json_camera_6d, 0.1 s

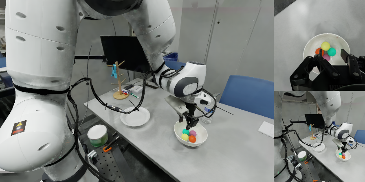R 262 185 652, 5 87 49, -32 -45 83, 56. Camera 625, -6 -87 -49
{"arm": {"position": [0.262, 0.185, 0.652], "rotation": [-0.946, 0.197, -0.257, -0.320, -0.448, 0.835], "gripper": 0.056}}

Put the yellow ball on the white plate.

{"arm": {"position": [0.272, 0.190, 0.655], "rotation": [-0.942, 0.214, -0.259, -0.330, -0.449, 0.831], "gripper": 0.057}}
